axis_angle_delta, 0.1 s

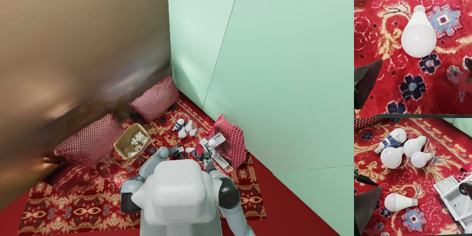R 294 -207 224, 79 14 -60, 17 -99 -2, 101. L 320 -76 63, 16 -63 -76, -97 -24 0, 97. Camera 42 2 1484, 40 -2 -91, -6 -100 -1

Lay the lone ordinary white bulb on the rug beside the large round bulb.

left position: 0.8 -2.0 -1.3; rotation: 0.16 -0.01 -0.99 3.0; gripper: 8.4
